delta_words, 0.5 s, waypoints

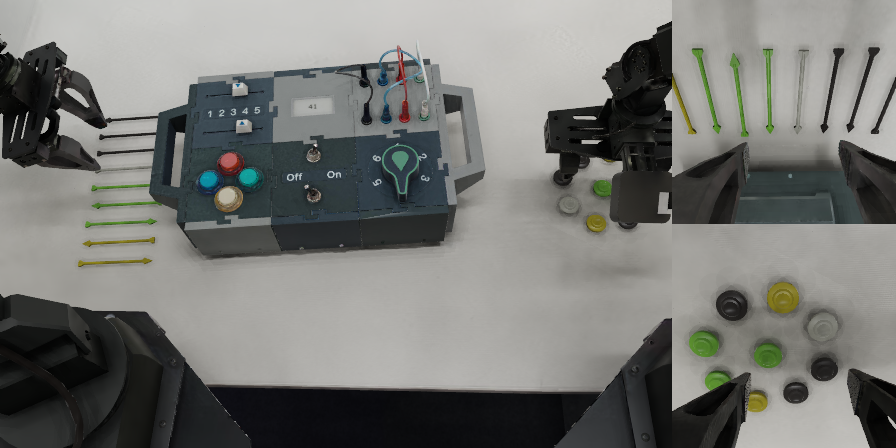R 252 647 372, 0 100 4, -100 0 8, 60. L -358 626 431, 29 96 1, -4 0 100, 59. Camera 706, -8 90 44, 100 8 0

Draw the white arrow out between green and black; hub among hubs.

R right 23 up 25 away 21 tipnear 2 cw 8 open 1 L right 20 up 35 near 13 cw 1 tipleft 9 open 1
